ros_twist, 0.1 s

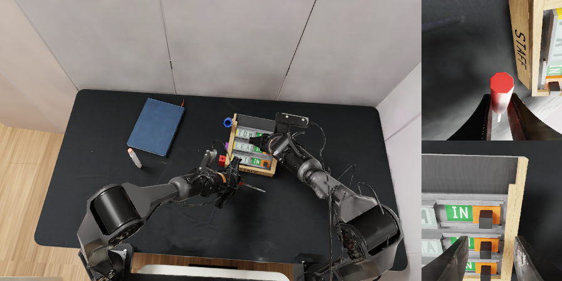R 380 -169 151, 47 -7 -88, -14 -99 0, 40. L 263 -62 87, 27 -50 -82, 82 -32 47, 14. Camera -15 18 1012, 41 2 -91, 5 -100 1

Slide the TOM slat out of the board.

right_twist: {linear: {x: -0.006, y: -0.009, z: -0.004}, angular: {x: -0.01, y: 0.04, z: 0.04}}
right_gripper: {position: 0.040}
left_twist: {linear: {x: 0.049, y: 0.028, z: 0.057}, angular: {x: 0.29, y: -0.81, z: -0.73}}
left_gripper: {position: 0.000}
